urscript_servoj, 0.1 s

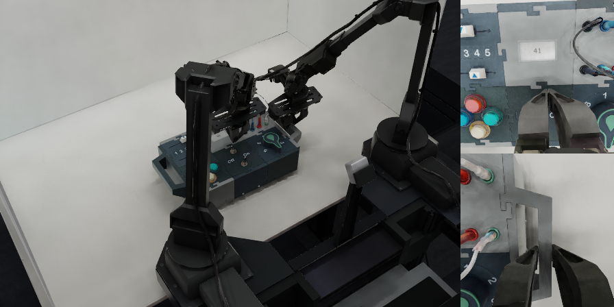R joints 31 3 48 -16 29 47, 266 -159 86, 22 -1 -98, -5 -100 0, 14. L joints -49 12 25 10 47 -54, 276 19 114, 19 0 -98, -5 -100 -1, 0. Camera -583 597 1072, 60 -39 -70, -55 -83 0
servoj([0.5377, 0.0556, 0.8367, -0.2766, 0.5123, 0.8255]) # right
rq_move(200) # right
servoj([-0.8629, 0.2072, 0.4306, 0.1761, 0.8138, -0.9370]) # left
rq_move(255) # left

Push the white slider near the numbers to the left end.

servoj([0.5409, 0.0725, 0.8472, -0.2719, 0.4991, 0.8292]) # right
rq_move(255) # right
servoj([-0.7639, 0.2104, 0.4381, 0.1625, 0.7973, -0.8467]) # left
